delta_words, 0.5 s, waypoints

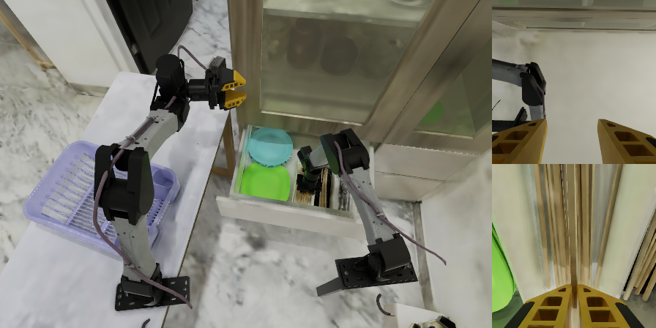R 230 1167 483, -3 99 -10, 99 1 -17, 3. L -26 569 527, 100 0 1, 0 -100 3, 42. Camera 860, -2 88 47, 100 2 0

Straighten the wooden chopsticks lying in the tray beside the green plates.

R left 4 down 23 away 6 tipaway 7 cw 1 tipright 3 close 3 L right 0 tipaway 0 open 1
